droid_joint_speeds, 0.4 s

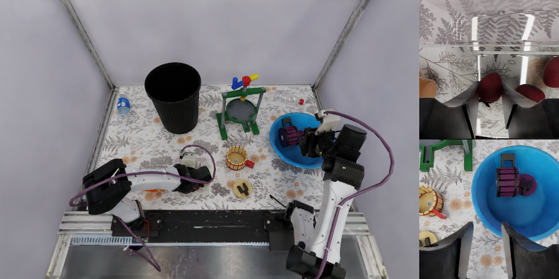R joints -24 44 59 -51 -29 -18, 226 -324 276, 85 15 -51, 17 -98 0, 39. L joints -65 87 41 -39 -31 -63, 155 127 23, 51 15 -85, 4 -99 -16, 28. Camera -177 8 961, 51 1 -86, 1 -100 -1

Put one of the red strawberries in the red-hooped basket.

[0.00, 0.00, 0.00, 0.00, 0.00, 0.00, 0.54, -0.09, -0.09, 0.11, -0.23, -0.14, -0.10, 0.74]
